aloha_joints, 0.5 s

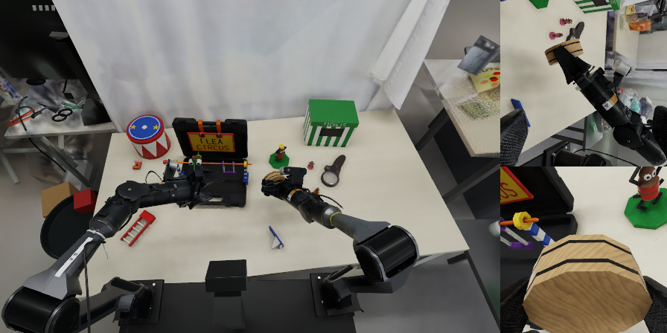R joints 20 85 -31 -3 -11 32, 334 -144 142, 71 35 -61, 11 -92 -39, 80. L joints -17 69 -48 -71 47 6, 247 56 295, 32 -84 -44, 9 -44 90, 98. Camera -112 -33 950, 54 -3 -84, -5 -100 0
[-0.300, 1.209, -0.831, -1.246, 0.823, 0.105, 0.99, 0.353, 1.478, -0.539, -0.053, -0.196, 0.560, 0.80]

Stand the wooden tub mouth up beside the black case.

[-0.330, 1.226, -0.810, -1.334, 0.846, 0.176, 1.00, 0.432, 1.439, -0.506, -0.185, -0.452, 0.368, 0.70]
